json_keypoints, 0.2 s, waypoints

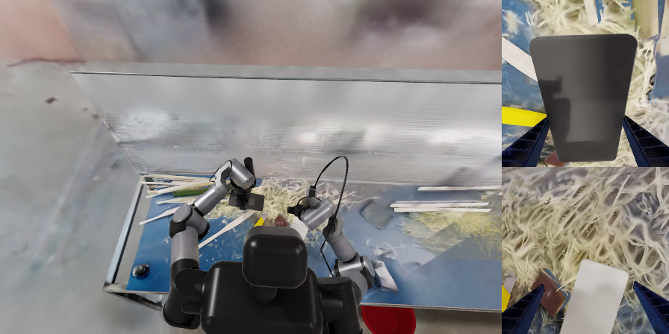R 413 -191 103, 48 4 -88, -14 -98 -12, 103. L 471 75 98, 9 -4 -100, 99 -13 9, 83. Camera -113 17 1261, 55 4 -83, 5 -100 -1
{"right": {"points": [355.7, -196.0, 208.4, 421.1, -130.0, 110.6, 404.4, -251.3, 95.4]}, "left": {"points": [459.9, 79.8, 217.0, 521.5, 68.1, 102.5, 419.8, 81.3, 92.7]}}

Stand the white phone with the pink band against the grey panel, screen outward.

{"right": {"points": [370.2, -197.6, 203.6, 417.4, -141.1, 90.6, 374.9, -256.6, 82.4]}, "left": {"points": [462.7, 66.3, 227.5, 519.3, 65.9, 117.2, 461.2, 84.6, 104.9]}}
